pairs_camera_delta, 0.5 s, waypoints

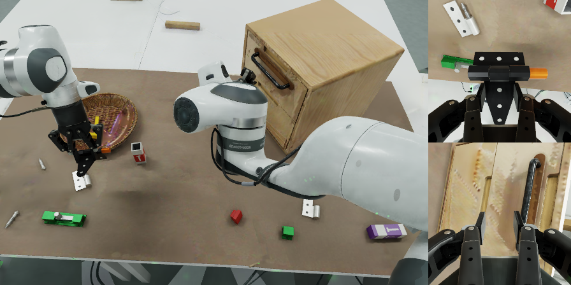R 103 -158 830, 46 -31 83, 35 -80 -49, 37. L -358 42 802, 9 86 50, 99 -14 6, 43. Camera 862, 0 -57 -82

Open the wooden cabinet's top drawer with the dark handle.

R: position x=+38 y=-45 z=+19 rotation rx=+11.5 ry=+6.6 rz=+1.9 grip=-1 | L: position x=+0 y=+1 z=-1 rotation rx=+0.1 ry=-0.3 rz=-0.2 grip=-10
